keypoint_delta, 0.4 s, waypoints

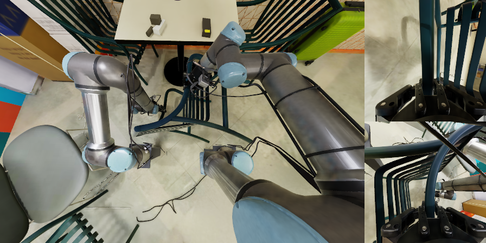R 26 524 316, -46 88 -9, -88 -44 17, 30. L -185 963 328, 65 71 -27, 72 -69 -9, 34. Camera 1250, -1 97 23, 100 1 0

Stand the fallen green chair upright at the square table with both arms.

R514484498459481508513504498 L491465504467533504515484497
